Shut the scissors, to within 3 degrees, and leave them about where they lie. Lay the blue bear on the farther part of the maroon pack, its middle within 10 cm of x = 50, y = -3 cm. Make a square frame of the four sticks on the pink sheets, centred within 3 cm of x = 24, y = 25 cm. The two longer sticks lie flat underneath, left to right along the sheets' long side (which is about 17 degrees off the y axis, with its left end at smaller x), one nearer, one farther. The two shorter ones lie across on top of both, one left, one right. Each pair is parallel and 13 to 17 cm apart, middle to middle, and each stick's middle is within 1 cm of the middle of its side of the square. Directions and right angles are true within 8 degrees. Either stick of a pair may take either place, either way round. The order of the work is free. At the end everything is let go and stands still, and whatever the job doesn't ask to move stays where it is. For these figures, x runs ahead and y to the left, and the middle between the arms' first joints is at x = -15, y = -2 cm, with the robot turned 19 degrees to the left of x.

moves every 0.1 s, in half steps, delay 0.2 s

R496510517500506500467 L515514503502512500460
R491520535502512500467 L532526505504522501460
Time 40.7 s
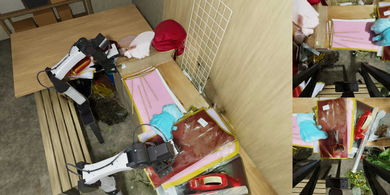C557 R515722311541588523547502412098 L443720455545587522543500410098

R481540572504524499482 L568558512507548503460
R475548595505538497500 L602580517509570502465
R474558618509554492500 L633604521513592501475
R482564627510568490500 L652610521516606497492
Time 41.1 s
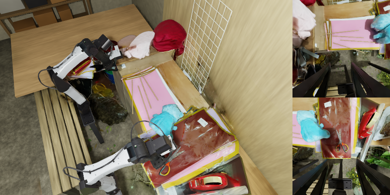C557 R514727317538590522546502411066 L446724456545587520537502407050

R489572631512580489500 L660610521519614492500
R498580633512584489500 L661606519520620490500
R500586633512586487500 L660602519520622488500
R497586631514584487500 L661592519521624485500
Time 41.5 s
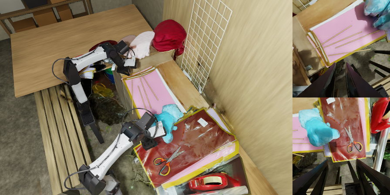C557 R504740344541590515528503404066 L469747461543590498485504401025

R498578633515582485500 L648584513519616486500
R499570637517580482500 L630584507514610489500
R496572636517576482500 L589566493509590494500
R491580629513572485500 L554550486504572499500
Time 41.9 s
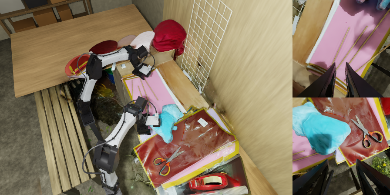C557 R500757365544590502500502400066 L492764467540590485440513421025

R490576604506566489500 L511526475497546505500
R491570582502558489500 L494506473493528504500
R495550544496548491500 L481502469489516506500
R495534515490536492500 L484502473489510504500
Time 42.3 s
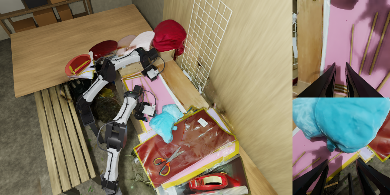C557 R498773395547588496466514407066 L507774470536591478416522451025

R497514486487524495500 L491500475491508504500
R500502469483514496500 L493500479490506502500
R499498459481508496500 L494500483490504502500
R501498465482504494500 L497502488494502501500
